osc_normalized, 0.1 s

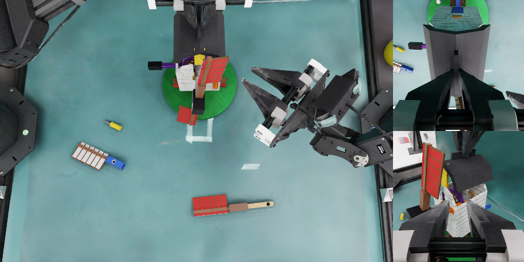R 50 -94 233, 62 78 -9, 78 -62 -1, 20. L 136 -3 265, -10 1 -100, 2 -100 -1, 5. Camera -165 -11 786, 22 2 -98, 1 -100 -2

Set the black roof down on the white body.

[0.000, 0.000, 0.000, 0.000, 0.000, 0.000, 0.37, 0.000, 0.003, -0.008, 0.000, 0.000, 0.000, 1.00]
